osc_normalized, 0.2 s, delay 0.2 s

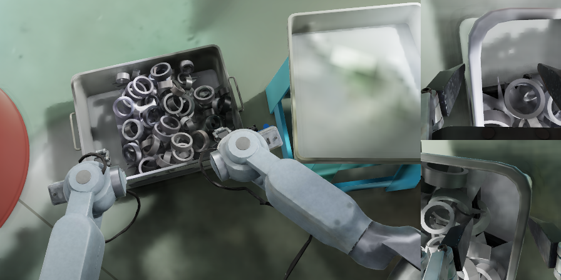R 501 -31 82, 39 5 -92, -89 -25 -39, 59. L 480 247 81, 38 2 -92, 92 10 39, 75. Camera 105 61 1195, 36 -5 -93, -15 -99 0

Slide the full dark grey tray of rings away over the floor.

[-0.168, 0.000, -0.101, -0.005, 0.091, 0.003, -0.04, -0.108, -0.017, -0.062, -0.010, 0.060, -0.002, -0.39]
